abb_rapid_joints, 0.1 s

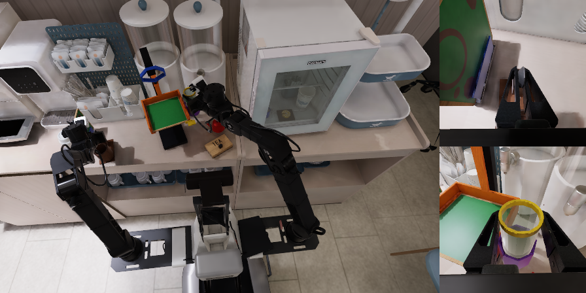R joints 40 126 -113 0 -4 -2, 469 45 272, 79 58 -22, 60 -80 3, 46. L joints 21 111 -54 -25 -9 4, 453 472 97, 83 16 -54, 19 -98 0, 5. Camera -162 -17 917, 51 -4 -86, -10 -100 -2
T_ROB_R: MoveAbsJ [40.1,125.7,-112.9,-0.1,-3.9,-1.9], vmax, fine, tool0;
T_ROB_R: g_MoveTo 46.0;
T_ROB_L: MoveAbsJ [20.9,110.9,-54.2,-24.7,-9.1,4.1], vmax, fine, tool0;
T_ROB_L: g_MoveTo 4.7;

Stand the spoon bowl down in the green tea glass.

T_ROB_R: MoveAbsJ [40.1,124.9,-105.4,-6.6,-4.2,-1.7], vmax, fine, tool0;
T_ROB_R: g_MoveTo 0.0;
T_ROB_L: MoveAbsJ [20.8,110.5,-54.9,-24.0,-9.0,4.2], vmax, fine, tool0;
T_ROB_L: g_MoveTo 0.0;
